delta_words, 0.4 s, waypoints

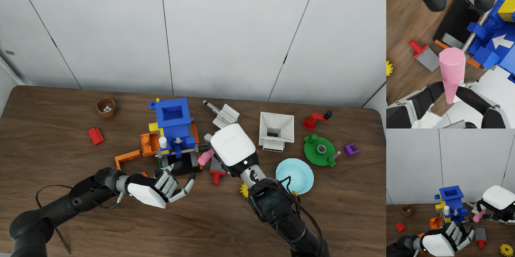R 57 788 321, -12 92 39, -64 -37 67, 13, tips 0 139 178, -5 169 174, -16 123 108, -30 128 112, -51 130 118. L -19 778 258, 75 6 66, 64 -31 -71, 38, tips 48 133 169, 45 189 164, 39 129 100, 54 131 101, 76 130 103. Camera 1005, 0 90 44, 100 0 0

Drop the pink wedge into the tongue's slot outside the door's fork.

R right 2 down 3 tipaway 0 close 13t500500500i500499500m500500500 L right 13 away 7 tipnear 5 ccw 2 tipright 5 close 1t500500500i500500500
